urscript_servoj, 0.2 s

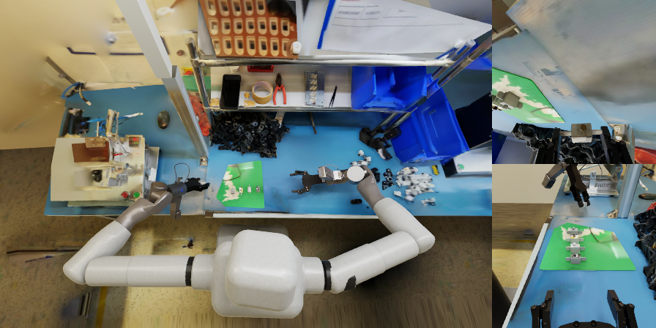R joints 83 68 -117 -87 66 -29 63, 354 -170 99, -8 94 -35, 100 8 0, 69. L joints -74 91 97 -121 89 -35 4, 357 248 56, 40 -46 -79, 45 85 -26, 51. Camera 72 30 1203, 32 1 -95, 3 -100 -1
servoj([1.4434, 1.1922, -2.0378, -1.5107, 1.1504, -0.5038, 1.1010]) # right
rq_move(5) # right
servoj([-1.2958, 1.5937, 1.6976, -2.1052, 1.5573, -0.6056, 0.0656]) # left
rq_move(69) # left

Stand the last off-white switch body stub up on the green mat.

rq_move(2) # right
servoj([-1.2863, 1.5617, 1.6884, -2.0862, 1.3599, -0.5754, -0.0427]) # left
rq_move(218) # left
